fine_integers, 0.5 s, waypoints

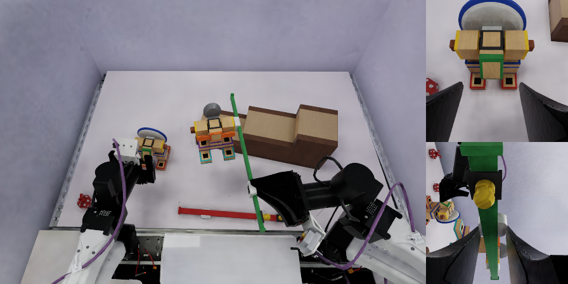R 84 -49 305, -16 99 2, -1 -3 100, 30. L 248 275 112, 93 -13 -33, -14 -99 0, 71. Camera -110 32 836, 51 2 -86, 1 -100 -2
8415,-4877,30513,1796,-21189,-21713,3041,24757,27536,11218,24965,-1813,17655,7098

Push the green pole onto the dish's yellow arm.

8427,-4868,30493,1847,-21140,-21779,0,25157,27540,10418,24727,-1715,17990,7078
